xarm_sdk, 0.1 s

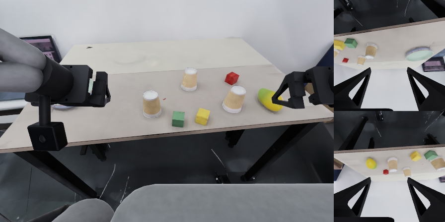R 318 -231 182, 55 6 -84, -6 100 4, 89. L 320 240 188, 56 -3 -83, 4 100 -1, 89. Base. Camera 65 61 406, 70 0 -72, 0 -100 0
right.set_servo_cartesian([318.2, -231.1, 182.5, 177.5, 33.3, -178.0])
right.set_gripper_position(842)
left.set_servo_cartesian([320.1, 239.6, 187.7, -179.0, 34.2, 178.2])
left.set_gripper_position(843)
base.move(0.0, 0.0, 0.0)

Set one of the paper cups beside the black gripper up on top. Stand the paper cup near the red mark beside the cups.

right.set_servo_cartesian([318.1, -231.0, 182.4, 177.5, 33.3, -178.0])
left.set_servo_cartesian([320.1, 239.6, 187.6, -179.1, 34.2, 178.3])
base.move(9.5, -0.4, -0.2)
